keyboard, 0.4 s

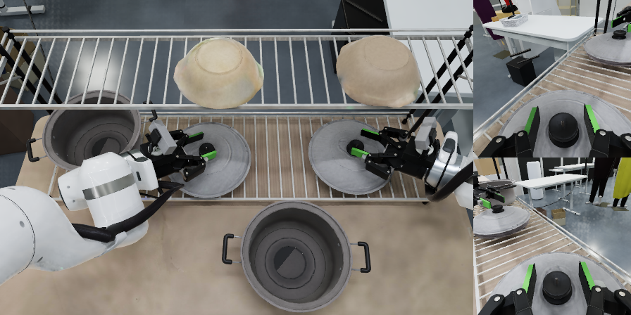R 305 778 458, -84 19 51, 52 0 85, 60. L -83 781 452, 81 28 52, 54 0 -84, 61. Camera 904, -1 88 47, 100 1 0

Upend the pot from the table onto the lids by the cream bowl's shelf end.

R> d3 r9 s40 k6 j2 x1 L> a2 r16 s34 k3 q1 l2 x1
